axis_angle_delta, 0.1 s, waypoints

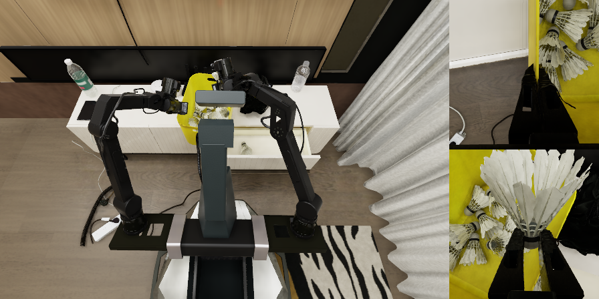R 488 -10 268, 74 17 -65, 30 -95 10, 16. L 431 183 180, 56 -13 -82, -15 -99 5, 3. Camera -198 -29 950, 48 1 -88, 2 -100 0

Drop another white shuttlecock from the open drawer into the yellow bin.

right position: -0.4 -0.4 0.1; rotation: 0.07 1.00 0.02 0.9; gripper: 5.4
left position: 0.0 -0.1 0.1; rotation: -0.90 -0.43 -0.05 0.6; gripper: 0.0
